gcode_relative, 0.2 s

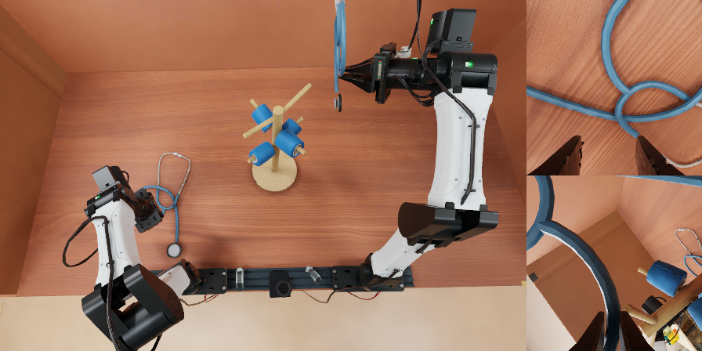R 419 -141 405, 35 85 -39, -60 -11 -79, 11. L 193 357 96, 13 0 -99, 85 51 11, 33. Camera 26 32 905, 32 1 -95, -2 -100 -2

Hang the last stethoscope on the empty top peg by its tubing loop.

T1 G91 G1 X1.9 Y2.6 Z-8.9 A0.1 B0.1 C-0.1 S0.0
T2 G91 G1 X-2.4 Y10.9 Z-10.5 A-0.4 B2.5 C2.0 S32.1
